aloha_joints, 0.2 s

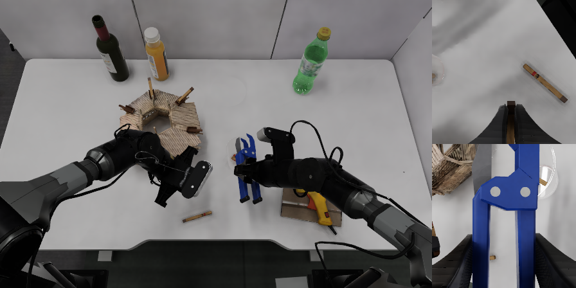R joints 31 84 -43 34 28 6, 257 -84 139, 31 50 -81, 7 -86 -51, 47. L joints -35 96 -58 -27 47 102, 225 48 110, -7 -39 -92, -86 49 -15, 6. Camera -5 -8 859, 42 0 -91, 1 -100 0
[-0.617, 1.674, -1.018, -0.476, 0.826, 1.775, 0.06, 0.550, 1.464, -0.757, 0.594, 0.496, 0.098, 0.47]

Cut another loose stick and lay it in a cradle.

[-0.562, 1.710, -1.163, -0.659, 0.907, 1.757, 0.00, 0.550, 1.464, -0.757, 0.594, 0.496, 0.098, 0.47]
